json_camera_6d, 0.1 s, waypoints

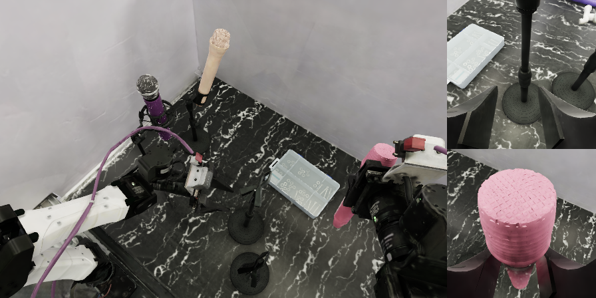R 261 56 502, 16 -60 78, 98 16 -8, 35. L 9 124 679, 97 23 3, -19 86 -47, 46. Camera 853, 0 -49 -87
{"right": {"position": [0.261, 0.056, 0.502], "rotation": [0.079, -0.782, -0.618, 0.984, 0.161, -0.079], "gripper": 0.035}, "left": {"position": [0.009, 0.124, 0.679], "rotation": [0.134, -0.449, -0.883, -0.192, 0.863, -0.468], "gripper": 0.046}}

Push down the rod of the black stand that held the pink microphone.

{"right": {"position": [0.275, 0.087, 0.510], "rotation": [0.110, -0.804, -0.585, 0.983, 0.174, -0.053], "gripper": 0.000}, "left": {"position": [0.002, 0.119, 0.668], "rotation": [0.143, -0.465, -0.873, -0.174, 0.857, -0.485], "gripper": 0.038}}
